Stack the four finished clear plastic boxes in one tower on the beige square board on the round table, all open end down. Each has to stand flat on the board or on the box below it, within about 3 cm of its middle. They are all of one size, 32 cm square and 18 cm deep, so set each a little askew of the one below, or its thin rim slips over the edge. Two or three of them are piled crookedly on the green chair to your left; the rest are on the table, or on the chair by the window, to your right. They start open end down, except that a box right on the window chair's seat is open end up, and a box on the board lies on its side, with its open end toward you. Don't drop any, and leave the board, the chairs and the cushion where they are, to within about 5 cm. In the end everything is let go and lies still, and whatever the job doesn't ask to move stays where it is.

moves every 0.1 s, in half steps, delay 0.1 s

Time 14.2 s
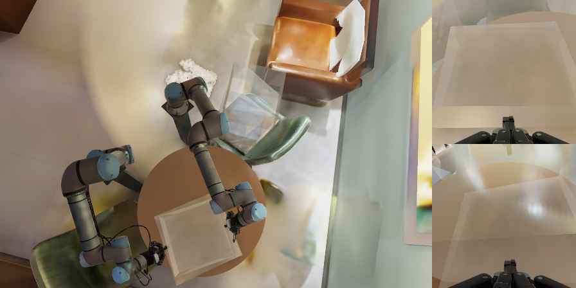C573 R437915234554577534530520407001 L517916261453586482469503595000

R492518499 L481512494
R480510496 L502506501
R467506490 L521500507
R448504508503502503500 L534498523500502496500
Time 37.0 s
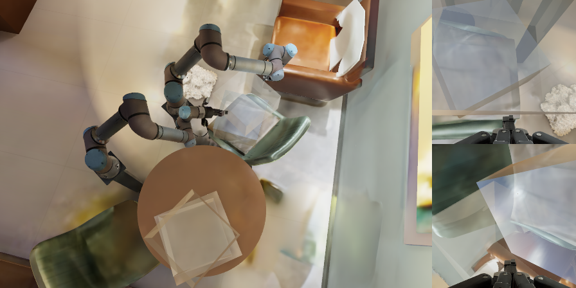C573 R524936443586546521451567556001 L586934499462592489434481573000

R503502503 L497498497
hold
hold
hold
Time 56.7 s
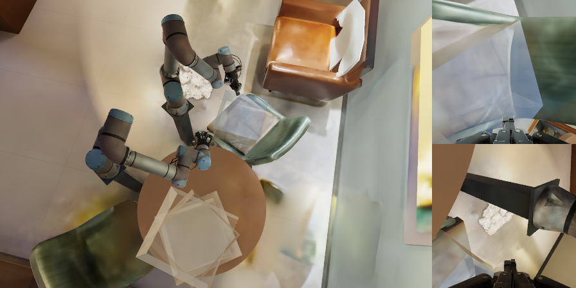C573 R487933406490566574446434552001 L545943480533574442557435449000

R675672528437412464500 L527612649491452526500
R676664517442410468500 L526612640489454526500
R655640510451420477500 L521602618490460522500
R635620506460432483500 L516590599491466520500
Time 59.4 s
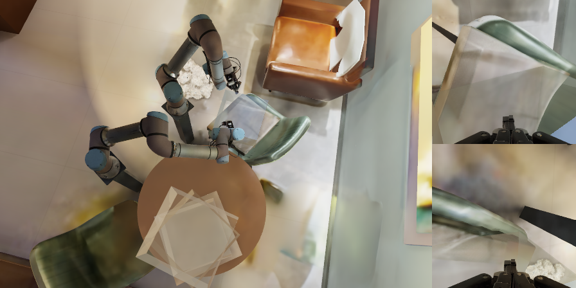C573 R521979418477592532410467529001 L546979499537576447579444474000

R502502505 L496502494
R502500505 L496502494
R502500505 L496500494
R502500505 L496500494
R502500505 L496500494
R502500505 L496502494
R502500505 L496500494
R502498505 L496500494
R502498505 L496500494
R501498507 L497500492
R502498510 L495500491
R491484516504502495500 L486486498
R482470523509504495500 L477472503
R467450531517506492500 L465450511
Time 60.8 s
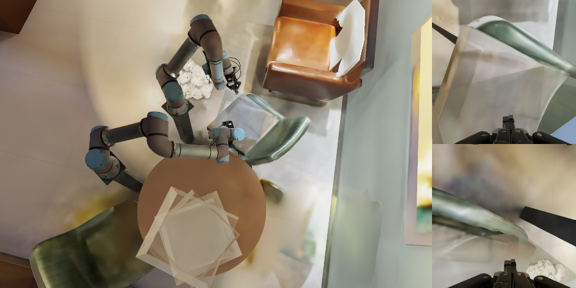C573 R520979418477592532410467529001 L545978499537577448579444474000

R457428538521508492500 L455434518497504501500
R447408542526510490500 L445412522496504500500
R437392545530512487500 L437396525496506500500
R423368547534514486500 L426368525496508500500
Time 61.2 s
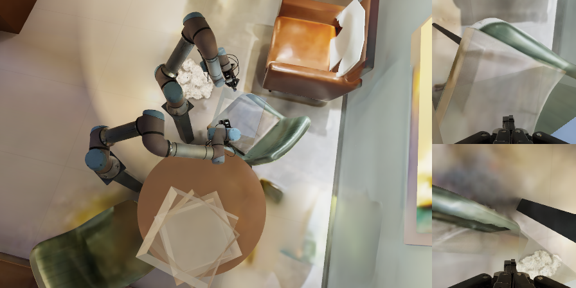C573 R514971422481589541410467530001 L540970502537577447578444473000

R411348549539516484500 L416344523496508500500
R405330539539518484500 L414322513498510499500
R402320530539518484500 L415306500498512499500
R409314509534518486500 L424298480501514498500
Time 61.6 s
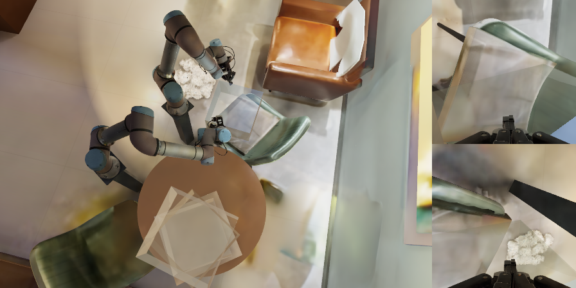C573 R504954426489583555411468531001 L531950505535576446577444471000

R414314491530516487500 L432292462501516498500
R426316470523514488500 L446292439503516497500
R436320452516514489500 L457294423503516497500
R448324434510512491500 L469300406504516495500
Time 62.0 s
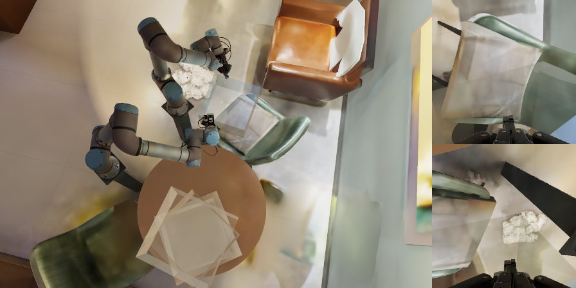C573 R494932424497577564411468534001 L524925501533577445574443465000

R455328422505510493500 L477304392504514495500
R463330410501508494500 L483308384504514495500
R468330403499506493500 L488310377502512494500
R473326401499506493500 L491312376501512494500
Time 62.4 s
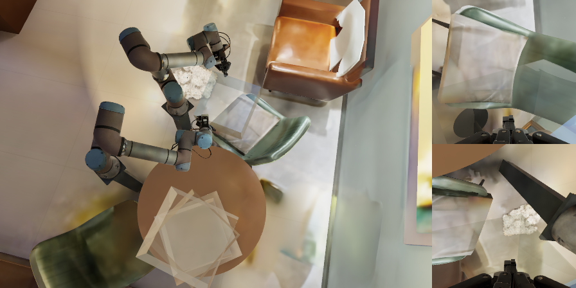C573 R489915415501576565412469537001 L523905491531577445571442460000

R477322396498506490500 L491312374499512493500
R481314394500506489500 L491312374497510492500
R482310392501508487500 L494312373495508491500
R483304393504508486500 L493316375492508492500
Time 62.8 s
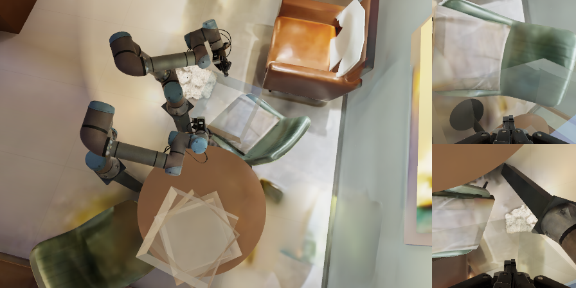C573 R487895402505576564413472540001 L522882477531576444568440457000

R484302391505510485500 L495320376492506494500
R487304394509510484500 L495330380489506495500
R487306399512512483500 L497338385488504497500
R491328411513510484500 L500364400488504497500
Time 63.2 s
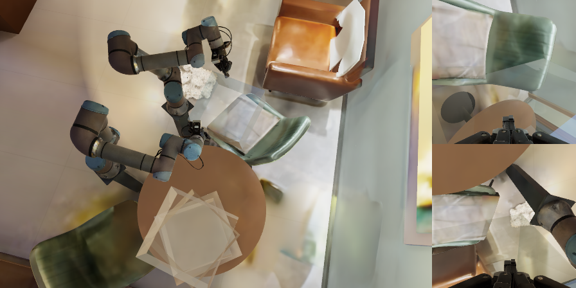C573 R485869387512575565413477543001 L522858461532573440565437457000

R494348423515510485500 L501386413489502500500
R496392448511506490500 L500420439492502499500
R498428469508504492500 L500450461494502499500
R500458485504502495500 L499472478
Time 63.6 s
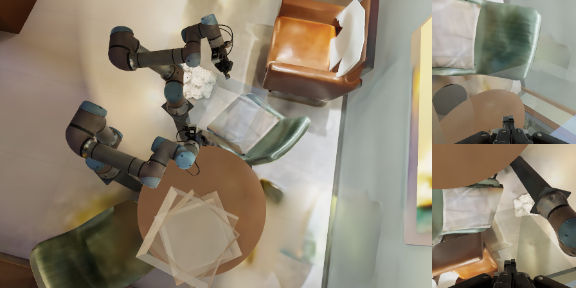C573 R484854379518571568413478545001 L522847452532571438564435459000

R500476496 L499484487
R500486500 L498492490
R501490503 L499494493
R501492503 L498496495
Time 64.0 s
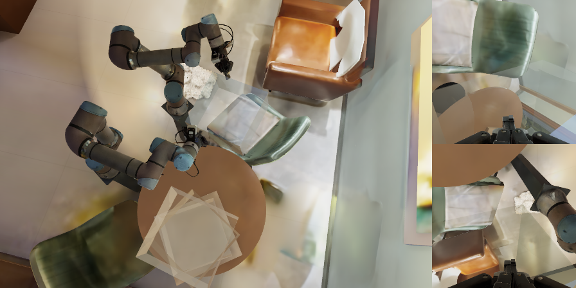C573 R484851377519570569414479546001 L522844450532571437564435459000

R501492503 L498496495
R501494503 L498496495
R501494503 L498496495
R500494504 L498496495
R500494504 L497498497
R500494504 L497498497
R500494504 L497498497
R500494504 L497498497
R500494504 L497498497
R500494504 L497498497
R500470491504502495500 L497480481
R498446480508504492500 L498464469495500502500
R493402456514508489500 L496432444490500502500
R489366439520510485500 L495408426488502503500
R486332422527514479500 L492388407483502504500
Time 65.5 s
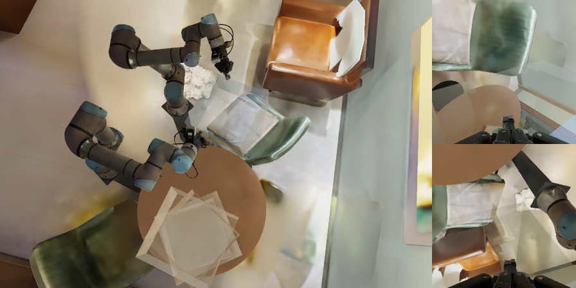C573 R484844373523567571414479547001 L522839446532570436564434461000

R484310410533516475500 L492374394481502505500
R483298403538520473500 L489368384479504508500
R481292398541522470500 L486366376478504510500
R476290394545526467500 L483366368477506512500
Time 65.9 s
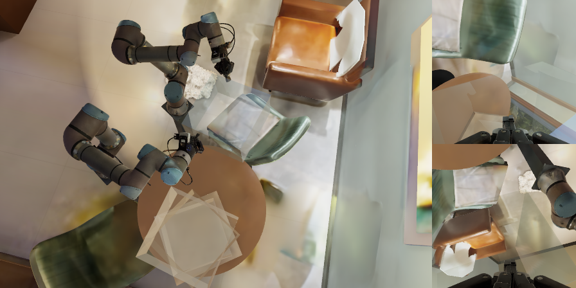C573 R482825364532556576415481549001 L522827436530566431565433465000

R473292390547528466500 L481366363477506512500
R470302389548528464500 L478370360479510513500
R465312389550528465500 L475372356479512513500
R463340399545526467500 L473386366483514510500
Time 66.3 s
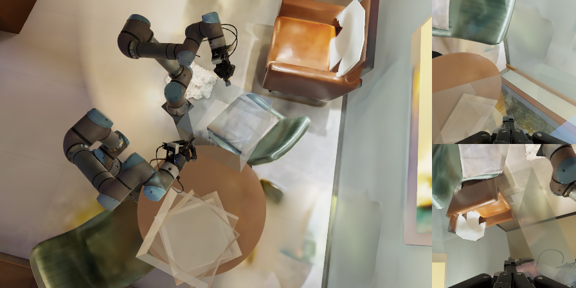C573 R478798349548532582418482555001 L520809418525561425568434469000

R461364409541524470500 L475398378485514509500
R458386416535522474500 L474408389489516506500
R456402420533518475500 L474416395489516504500
R452408416532518477500 L471416391491518505500
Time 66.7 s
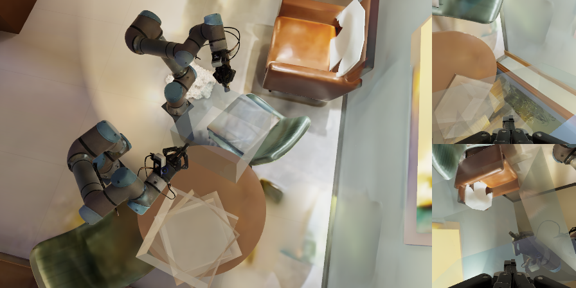C573 R473782338558512580422482559001 L518798405519557420569435469000

R449412411533520475500 L466416387492520503500
R433404384537526470500 L456400361492528503500
R417394359542532464500 L447384335492534503500
R400408348545532463500 L438378316495540502500
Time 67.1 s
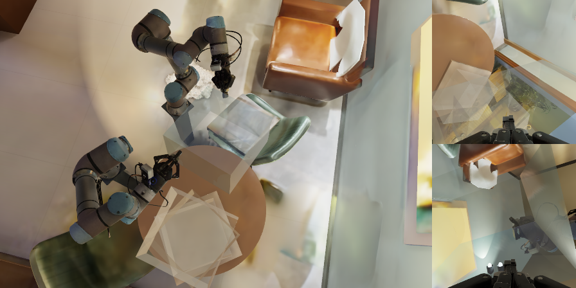C573 R467772326565494576425481563001 L515787391511555417567434465000

R387424342545532461500 L433378303495544502500
R384442341543530462500 L430384300497546503500
R381454346540528463500 L429390297497548503500
R385464343537526466500 L427400296496548505500
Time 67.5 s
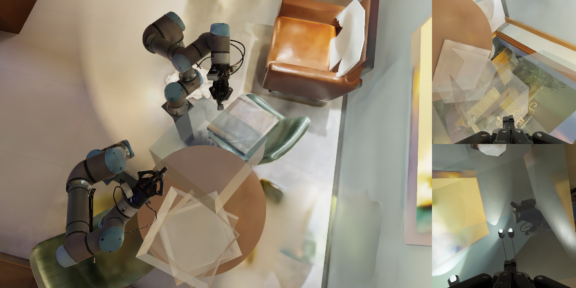C573 R454764306571471563430480569001 L508773368496554416560434455000

R388468340536524468500 L426406294494548508500
R396470333536520468500 L425416291493546512500
R403470327533518469500 L424424288491544516500
R412468316535516469500 L426436285489542521500
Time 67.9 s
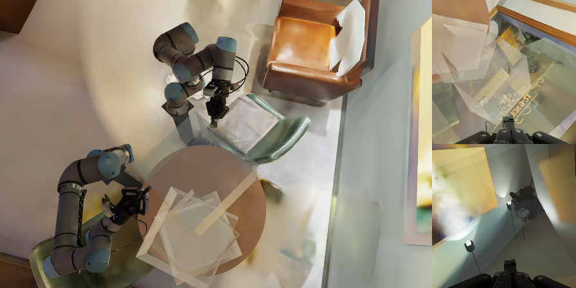C573 R441760287572452551434478572001 L500761343478552417553435446000

R421468305534516471500 L425446280486540527500
R433474297533514475500 L433466277485538530500
R444480293530514476500 L440480276484536532500
R464504306524512484500 L460510284486532531500
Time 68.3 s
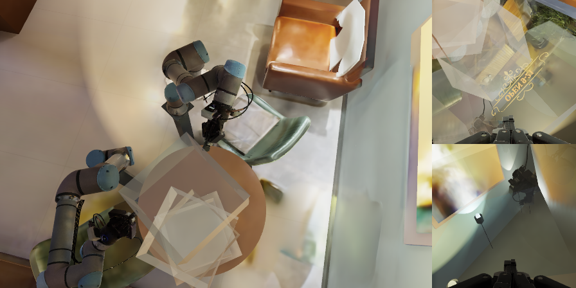C573 R432756263568438538436475573001 L493755317460543419551437441000

R481526317517510490500 L477536296488526528500
R504554360506508501500 L503564333494520519500
R520574398497506507500 L522582368498514510500
R527578442491504511500 L530584411502508501500
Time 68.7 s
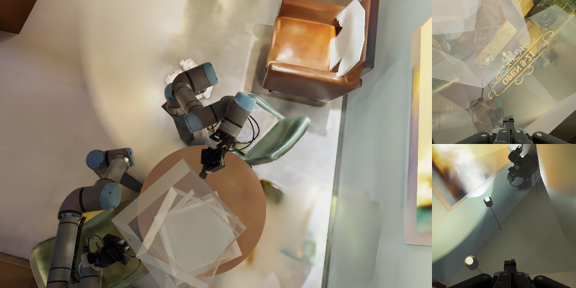C573 R429760241567433531438472573001 L492759295449535422552440439000

R533578475487504514500 L534578443504506495500
R527558494489502510500 L525556467504504495500
R520538504492500508500 L514538482
R515522506494500504500 L507522490
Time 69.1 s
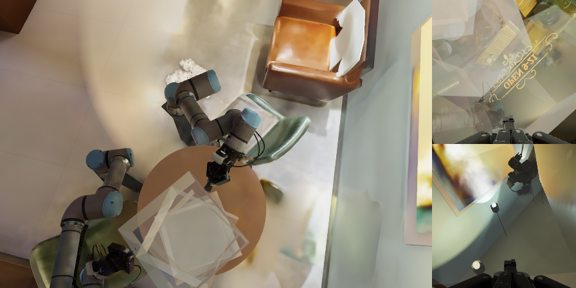C573 R432768237571437532441472575001 L496767289448537423550440437000

R510510507 L499512493
R509506508 L495508496
R508502508 L495504496
R507500509 L494504498
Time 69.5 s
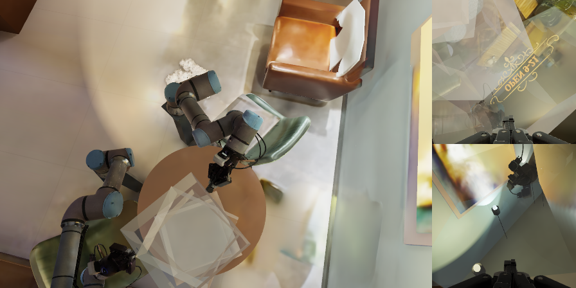C573 R433770237571438533441472576001 L497769288448538423549440437000

R508500508 L493502497
R508500508 L493502497
R506500507 L493502497
R506500507 L493502497
R505500509 L493502497
R505500509 L493502497
R505500509 L493502497
R505500509 L493502497
R505498509 L493502497
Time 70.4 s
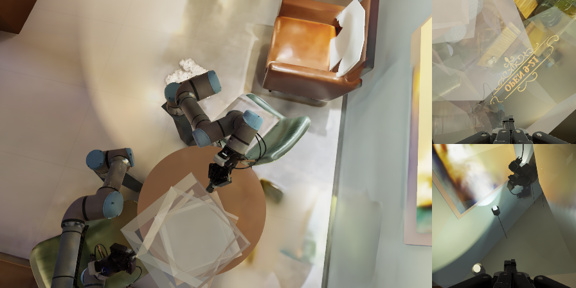C573 R433770237571438533441472576001 L497769288448538423549440437000

R505498509 L493502497
R505496509 L493502497
R503506508 L491512496
R499514506499500502500 L491520496
R498524506 L488528497501502503500
R493528506500500504500 L486532498
R491530505 L484534497
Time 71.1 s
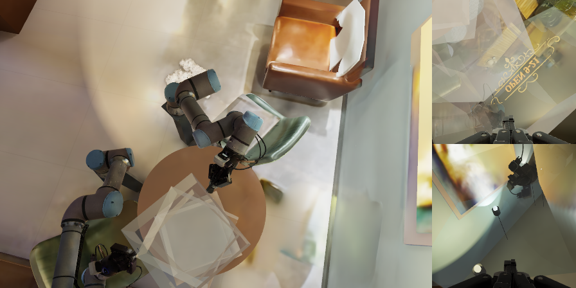C573 R433772237572438533441472576001 L497772288448538424550441437000

R492532503 L486536498503500503500
R494524504 L488528497
R496516505 L490520498
R486508496 L503512508
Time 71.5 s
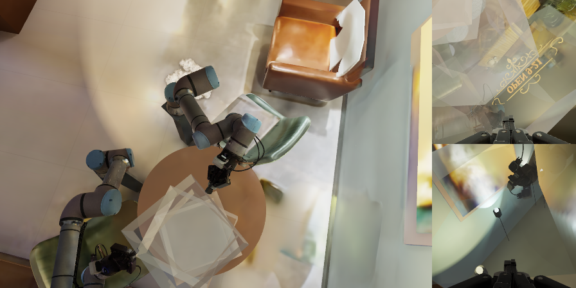C573 R432776237572439532441470575001 L496775287448538424550442436000

R475502487 L516506518
R458508486500498500514 L531510529502494494514
R443514486499496497509 L543518536506484487509
R424532489501498498540 L549538563511478481540
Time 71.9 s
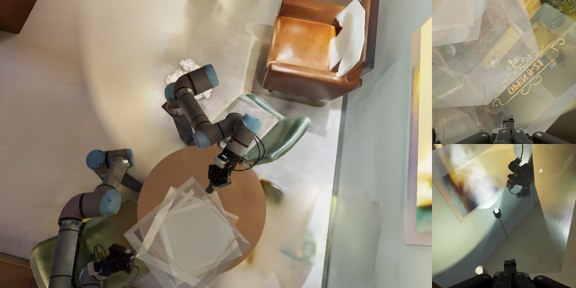C573 R428776236573440533441471575001 L498777289449539424551442436000

R408544495500498500540 L555556585515472476540
R410544500500500500540 L545554593508484486540
R418542504499502502540 L533546595502496496540
R439532504499502502540 L516528579493512510540
